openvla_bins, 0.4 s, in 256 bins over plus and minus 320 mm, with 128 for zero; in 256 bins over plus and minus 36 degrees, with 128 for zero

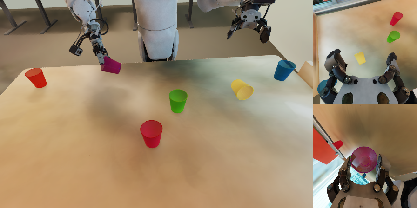R -250 -194 843, 30 94 14, -6 -13 99, 78. L 339 -239 659, -20 96 -20, -97 -15 21, 120. Camera 552, -3 -71 -70

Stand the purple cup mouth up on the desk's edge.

119 118 137 89 56 121 118 128 128 128 128 128 128 255
